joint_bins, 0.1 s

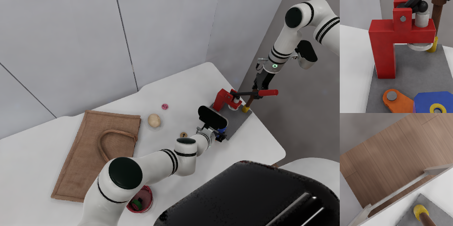R joints 42 65 -115 -47 79 85 116, 358 -455 156, -1 -1 -100, -86 51 0, 43. L joints -91 -128 -7 -42 -38 10 115, 315 -254 74, 27 -65 -71, -92 -39 1, 51. Camera 103 65 776, 45 -23 -86, -46 -89 0

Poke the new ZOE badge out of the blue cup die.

128 128 128 128 128 128 128 182 127 129 127 127 127 129 128 173
